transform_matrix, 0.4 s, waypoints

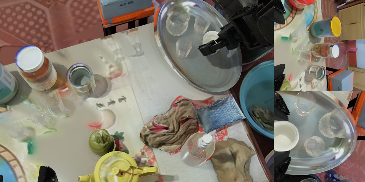R 568 -365 50, 40 15 -90, 35 -94 0, 61. L 367 229 207, 79 -11 -61, -15 -99 -2, 82. Camera 188 25 977, 31 -12 -94, -36 -93 0
right matrix: 0.849 0.346 0.399 0.568 0.313 -0.938 0.148 -0.365 0.426 0.000 -0.905 0.050; gripper: 0.061
left matrix: 0.599 -0.151 0.786 0.367 -0.105 -0.988 -0.110 0.229 0.794 -0.017 -0.608 0.207; gripper: 0.082

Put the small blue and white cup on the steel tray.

right matrix: 0.847 0.353 0.398 0.568 0.319 -0.936 0.151 -0.364 0.426 -0.001 -0.905 0.049; gripper: 0.082
